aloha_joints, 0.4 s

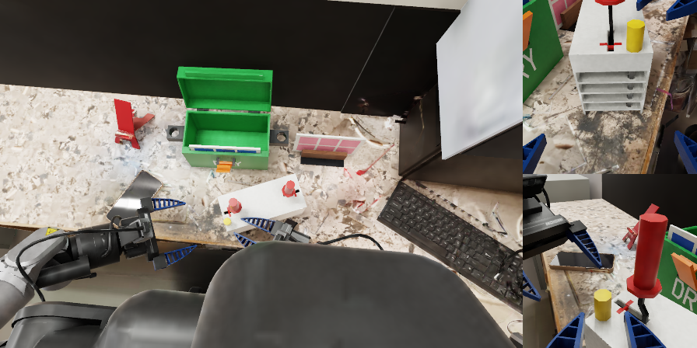R joints -1 -44 58 -113 44 -7 -34, 202 64 140, 35 90 -24, 93 -37 0, 30. L joints 20 62 -24 -95 -33 -46 41, 201 206 92, 34 -84 -41, -93 -38 1, 102. Camera 125 17 914, 26 2 -97, 8 -100 0
[0.348, 1.083, -0.423, -1.653, -0.582, -0.809, 0.711, 0.99, -0.025, -0.768, 1.013, -1.968, 0.771, -0.130, -0.588, 0.30]

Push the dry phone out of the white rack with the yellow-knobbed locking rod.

[0.347, 1.084, -0.423, -1.653, -0.584, -0.808, 0.710, 1.00, -0.035, -0.758, 1.020, -1.957, 0.772, -0.126, -0.586, 0.26]
